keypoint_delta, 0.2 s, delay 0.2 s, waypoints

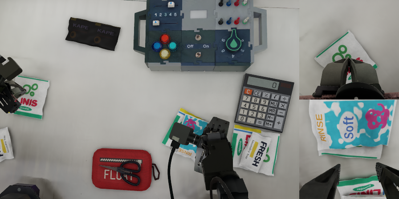R 76 790 -54, 1 100 1, 36 -2 93, 52. L -521 785 109, 14 98 11, 67 -1 -75, 0. Camera 860, -13 99 10, 99 13 0

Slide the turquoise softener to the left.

R498503499500498493502500501 L498500495501500500501500499
